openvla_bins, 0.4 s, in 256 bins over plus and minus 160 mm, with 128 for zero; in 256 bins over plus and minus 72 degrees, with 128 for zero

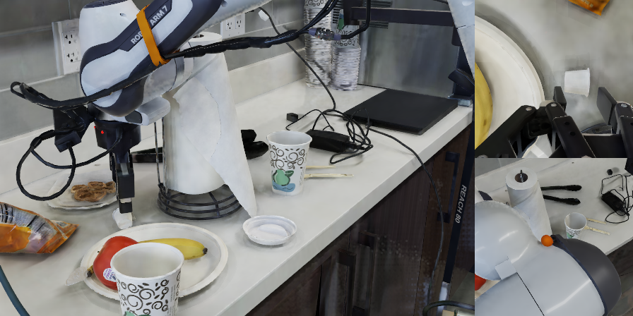R -198 75 1031, -2 89 46, -29 -44 85, 42. Camera 499, 0 -93 -36

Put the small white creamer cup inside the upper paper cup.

128 128 128 128 128 128 119
